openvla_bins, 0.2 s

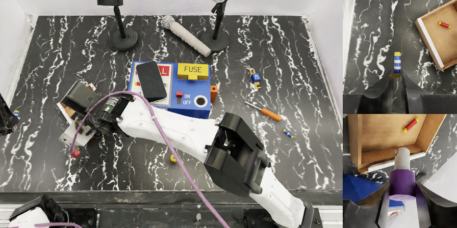R -207 -29 693, -46 -3 89, -66 -65 -37, 36. L -399 12 584, -12 -32 94, 98 -16 7, 8. Camera 717, 0 -42 -91

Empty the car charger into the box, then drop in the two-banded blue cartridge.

130 127 122 126 129 129 0 131 130 121 124 128 139 0
